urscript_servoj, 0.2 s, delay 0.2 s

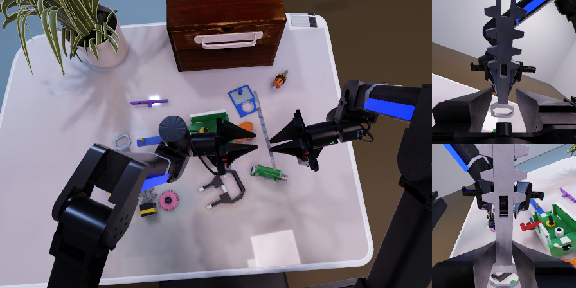R joints -16 133 84 -75 -69 69, 356 -196 205, 1 96 -29, 93 -12 -35, 22. L joints -32 149 82 79 65 153, 369 -142 224, -11 -99 5, -92 12 38, 36. Camera 206 -40 759, 30 -3 -95, -16 -99 -2
servoj([-0.2734, 2.3209, 1.4708, -1.3080, -1.2094, 1.1959]) # right
rq_move(193) # right
servoj([-0.5640, 2.5919, 1.4384, 1.3824, 1.1366, 2.6677]) # left
rq_move(154) # left

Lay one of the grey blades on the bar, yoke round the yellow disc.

servoj([-0.2734, 2.3100, 1.4600, -1.3113, -1.2114, 1.2118]) # right
rq_move(226) # right
servoj([-0.5618, 2.5823, 1.4189, 1.3833, 1.1323, 2.7003]) # left
rq_move(153) # left
